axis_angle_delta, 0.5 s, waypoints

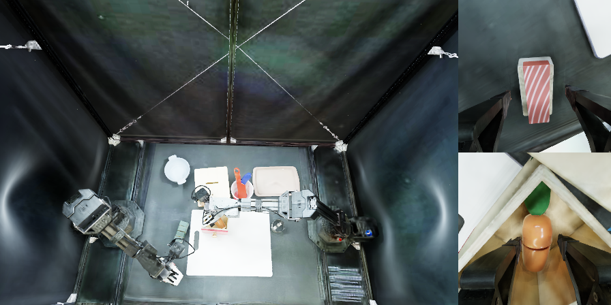R 28 40 49, 0 -2 -100, 65 -76 1, 40. L -195 237 26, -1 0 -100, -50 -87 1, 62. Camera -214 10 1241, 43 -1 -90, 2 -100 2

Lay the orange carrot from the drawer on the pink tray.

right position: 0.3 0.3 -0.8; rotation: 0.84 -0.27 -0.48 1.1; gripper: 3.9
left position: 0.5 0.2 -0.3; rotation: 0.94 -0.33 0.09 0.8
